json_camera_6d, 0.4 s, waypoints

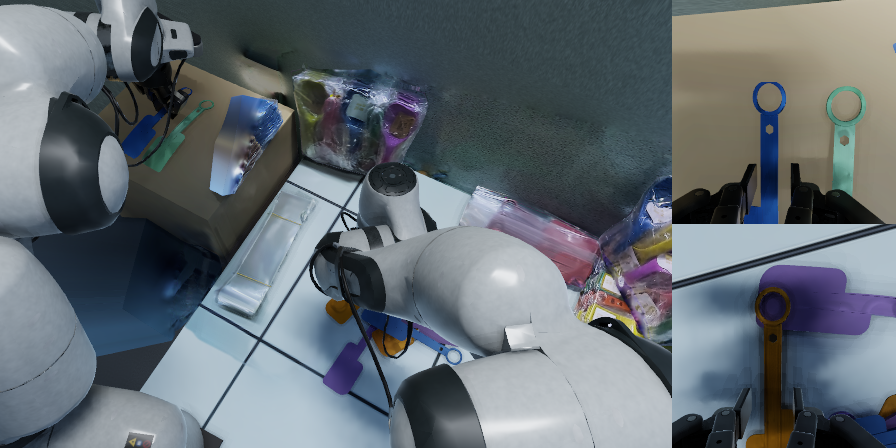R 78 100 1000, 0 47 88, 72 62 -33, 39. L -359 -243 1026, -10 38 92, 85 51 -12, 32. Camera 954, 0 -47 -88
{"right": {"position": [0.078, 0.100, 1.000], "rotation": [0.698, -0.631, 0.338, 0.716, 0.617, -0.327], "gripper": 0.039}, "left": {"position": [-0.359, -0.243, 1.026], "rotation": [0.511, -0.775, 0.372, 0.854, 0.507, -0.118], "gripper": 0.032}}

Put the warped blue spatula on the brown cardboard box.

{"right": {"position": [0.078, 0.105, 1.017], "rotation": [0.692, -0.636, 0.342, 0.722, 0.610, -0.326], "gripper": 0.038}, "left": {"position": [-0.360, -0.245, 1.023], "rotation": [0.514, -0.774, 0.371, 0.853, 0.509, -0.120], "gripper": 0.031}}
